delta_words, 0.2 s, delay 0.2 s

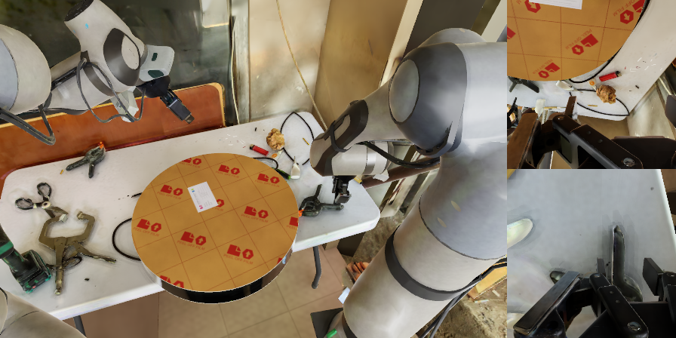R 261 797 625, 0 100 0, -6 0 -100, 44. L -185 539 709, 38 88 27, -57 0 82, 88. Camera 865, 0 73 68, 100 0 0

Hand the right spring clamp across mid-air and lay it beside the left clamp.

R left 6 down 39 near 3 tipaway 0 L tipaway 0
